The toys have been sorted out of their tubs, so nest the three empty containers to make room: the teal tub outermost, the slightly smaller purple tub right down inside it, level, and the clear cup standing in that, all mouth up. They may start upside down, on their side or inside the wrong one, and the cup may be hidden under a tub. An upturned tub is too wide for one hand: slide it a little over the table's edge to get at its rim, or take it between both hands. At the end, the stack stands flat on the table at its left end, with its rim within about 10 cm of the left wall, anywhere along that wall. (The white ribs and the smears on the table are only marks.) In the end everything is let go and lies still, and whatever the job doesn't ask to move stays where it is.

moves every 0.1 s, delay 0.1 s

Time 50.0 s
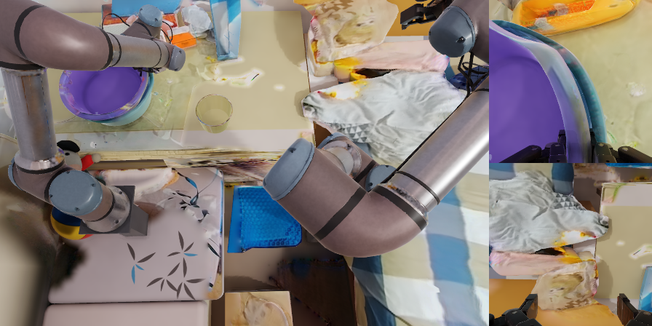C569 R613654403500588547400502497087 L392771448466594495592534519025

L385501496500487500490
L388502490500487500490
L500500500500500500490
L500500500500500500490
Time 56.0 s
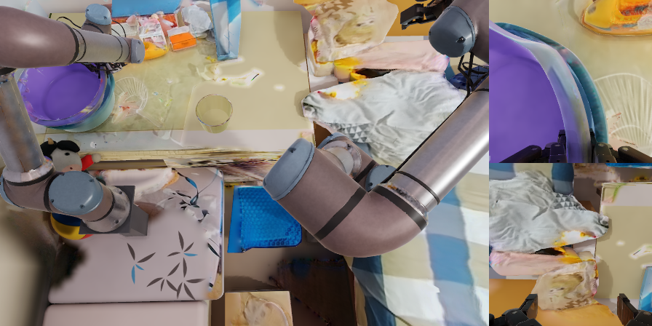C569 R613654403500588547400502497087 L357769443467594493590534526025

L505502500
L505502500
L505502500
L505502500
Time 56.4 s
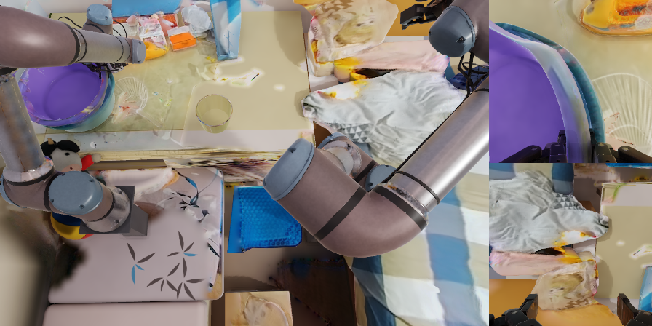C569 R613654403500588547400502497087 L358769444467594493590534526025

L505503500
L506503500
L506503499
L506503499
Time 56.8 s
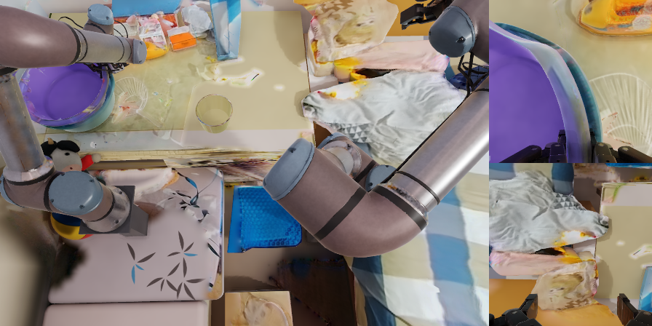C569 R613654403500588547400502497087 L359769444467594493590534526025

L505503499
L505503499
L505503499
L504504499
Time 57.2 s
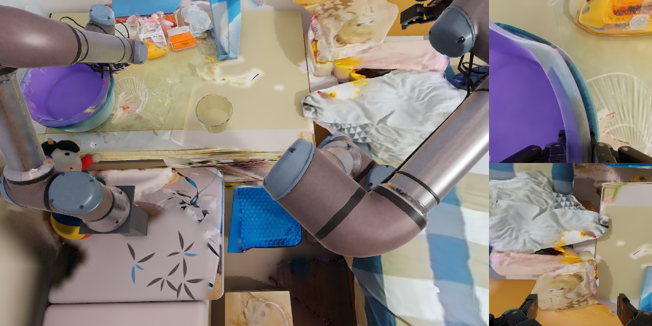C569 R613654403500588547400502497087 L360769444467594493590534526025

L503504499
L502505499
L501506500
L501506500
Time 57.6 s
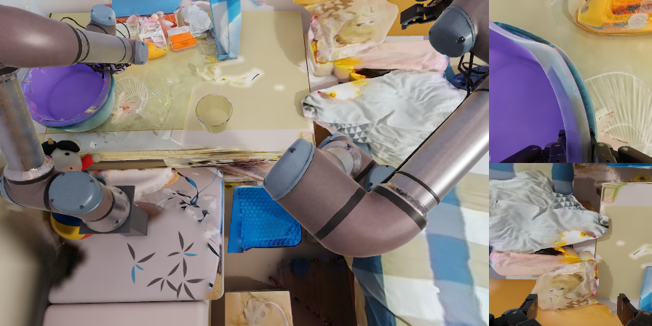C569 R613654403500588547400502497087 L360770444467594493590534526025

L501506500
L501506500
L501506500
L501506500
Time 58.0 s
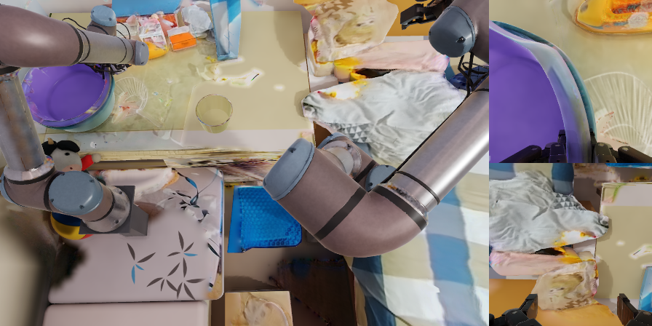C569 R613654403500588547400502497087 L361771444467594493590534526025

L501506499
L501506499
L501506499
L501506499
